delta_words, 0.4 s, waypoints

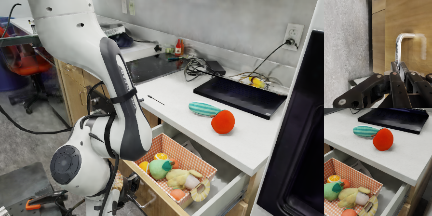R -93 602 477, 26 85 45, 66 -50 57, 9. Camera 695, 0 51 86, 100 0 0

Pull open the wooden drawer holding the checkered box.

R left 27 down 3 near 23 tipnear 2 tipleft 2 open 24
